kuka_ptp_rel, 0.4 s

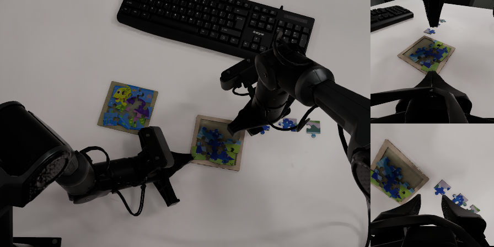R joints 28 111 -66 2 55 -9, 288 -143 51, -7 1 -100, 56 -83 -5, 40. L joints -41 122 -22 26 -61 -1, 219 4 15, 35 -77 -53, -91 -42 0, 0. Camera 7 -9 852, 33 2 -94, 3 -100 -1

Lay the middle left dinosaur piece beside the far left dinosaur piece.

R: PTP_REL {A1 7.44, A2 4.23, A3 -7.24, A4 0.27, A5 3.15, A6 -7.73}
R: GRIP(38.8)
L: PTP_REL {A1 0.05, A2 0.00, A3 0.03, A4 0.04, A5 -0.02, A6 0.02}
